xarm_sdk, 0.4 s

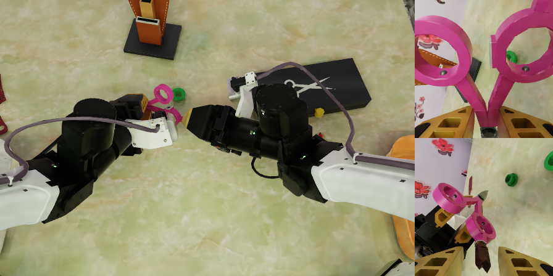R 303 4 124, 41 84 -36, 17 -46 -87, 28. L 346 95 104, 81 -39 -44, -55 -23 -80, 18. Camera 2 3 707, 42 -4 -91, -2 -100 4
right.set_servo_cartesian([303.3, 3.9, 123.9, -112.5, -19.0, -18.3])
right.set_gripper_position(256)
left.set_servo_cartesian([346.4, 94.9, 103.7, -118.9, -23.6, -103.4])
left.set_gripper_position(165)

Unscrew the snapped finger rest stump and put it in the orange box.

right.set_servo_cartesian([306.4, 3.8, 126.9, -110.8, -2.2, -24.8])
right.set_gripper_position(268)
left.set_servo_cartesian([346.4, 94.9, 103.7, -118.9, -23.6, -103.5])
left.set_gripper_position(0)
